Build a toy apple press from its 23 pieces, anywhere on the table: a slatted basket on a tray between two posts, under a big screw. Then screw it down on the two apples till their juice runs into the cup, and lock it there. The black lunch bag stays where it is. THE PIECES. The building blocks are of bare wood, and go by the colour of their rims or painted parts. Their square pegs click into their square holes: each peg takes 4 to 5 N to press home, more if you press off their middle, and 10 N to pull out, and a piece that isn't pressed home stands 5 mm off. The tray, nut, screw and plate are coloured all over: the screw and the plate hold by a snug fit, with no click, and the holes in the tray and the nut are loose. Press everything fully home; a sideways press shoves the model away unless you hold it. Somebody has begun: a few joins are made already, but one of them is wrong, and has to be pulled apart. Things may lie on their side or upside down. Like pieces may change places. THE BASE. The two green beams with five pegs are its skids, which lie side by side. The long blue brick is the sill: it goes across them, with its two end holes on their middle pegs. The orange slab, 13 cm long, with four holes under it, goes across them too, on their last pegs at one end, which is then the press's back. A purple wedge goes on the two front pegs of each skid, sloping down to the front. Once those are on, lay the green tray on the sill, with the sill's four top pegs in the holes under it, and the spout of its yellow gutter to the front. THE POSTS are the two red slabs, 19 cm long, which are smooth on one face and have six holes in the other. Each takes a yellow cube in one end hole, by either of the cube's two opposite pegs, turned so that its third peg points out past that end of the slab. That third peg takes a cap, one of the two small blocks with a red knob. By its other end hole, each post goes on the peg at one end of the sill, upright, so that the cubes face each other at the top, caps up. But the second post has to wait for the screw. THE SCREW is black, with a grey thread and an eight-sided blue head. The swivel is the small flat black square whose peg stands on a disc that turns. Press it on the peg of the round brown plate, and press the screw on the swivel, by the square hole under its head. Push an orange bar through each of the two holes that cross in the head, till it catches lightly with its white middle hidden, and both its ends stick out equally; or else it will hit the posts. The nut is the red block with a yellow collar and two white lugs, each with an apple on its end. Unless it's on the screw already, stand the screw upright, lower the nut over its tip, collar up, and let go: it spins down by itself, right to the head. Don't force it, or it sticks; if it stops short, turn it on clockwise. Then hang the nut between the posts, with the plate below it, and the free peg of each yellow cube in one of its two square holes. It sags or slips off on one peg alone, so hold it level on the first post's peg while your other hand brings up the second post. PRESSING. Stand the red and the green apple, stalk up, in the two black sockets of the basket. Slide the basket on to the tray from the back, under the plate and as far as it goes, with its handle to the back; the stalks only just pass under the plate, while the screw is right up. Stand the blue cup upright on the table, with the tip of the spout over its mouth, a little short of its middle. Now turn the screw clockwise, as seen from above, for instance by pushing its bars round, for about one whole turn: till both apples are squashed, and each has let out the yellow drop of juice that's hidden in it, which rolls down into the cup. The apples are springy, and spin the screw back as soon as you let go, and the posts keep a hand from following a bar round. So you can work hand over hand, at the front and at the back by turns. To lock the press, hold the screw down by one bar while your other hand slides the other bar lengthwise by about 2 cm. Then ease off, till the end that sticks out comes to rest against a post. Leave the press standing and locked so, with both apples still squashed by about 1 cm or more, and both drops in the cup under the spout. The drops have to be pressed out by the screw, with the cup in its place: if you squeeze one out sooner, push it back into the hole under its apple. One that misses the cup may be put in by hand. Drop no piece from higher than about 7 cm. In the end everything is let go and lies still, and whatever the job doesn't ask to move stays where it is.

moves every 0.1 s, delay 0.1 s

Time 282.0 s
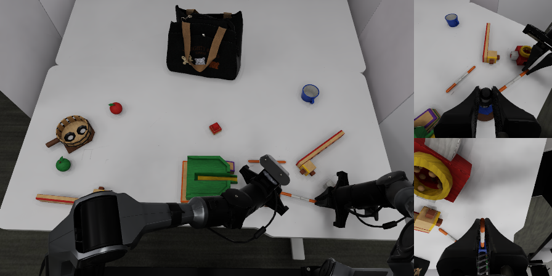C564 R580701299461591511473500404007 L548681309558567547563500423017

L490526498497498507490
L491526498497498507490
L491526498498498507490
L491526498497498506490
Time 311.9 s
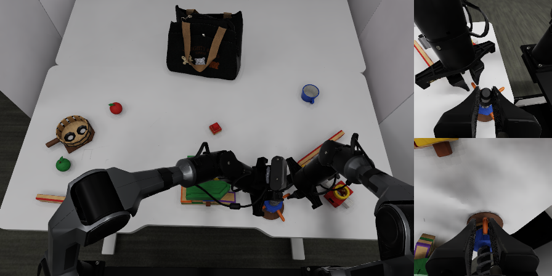C564 R560701306474596491542502409020 L550681299573567488483501401016

R525473501501494495505 L500483504
R531485498504489492513 L499481518501504500490
R535494497506485489511 L498479531501506499490
R537500497508482488516 L497484533502506498490
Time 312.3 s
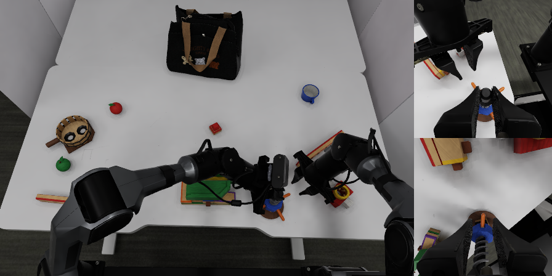C564 R567693308479598494547504412032 L550681301572568484479499402016

R538503497509482487512 L497489529502504497490
R539504499510482487517 L499495516502503497490
R539503500510482487512 L502501505502503497490
R539503500510482487514 L502500502
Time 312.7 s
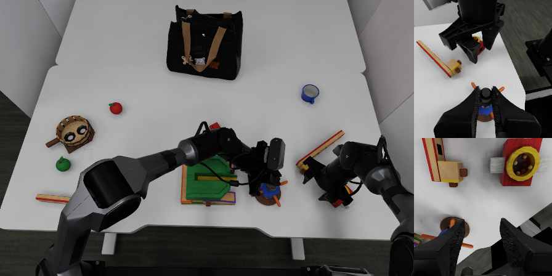C564 R577693306492600501563506423054 L549681309572567482476499403016

R538503499510481487510 L502499501
R536502499509482488505 L501499502
R532502500508484489500
R527501500507487491500
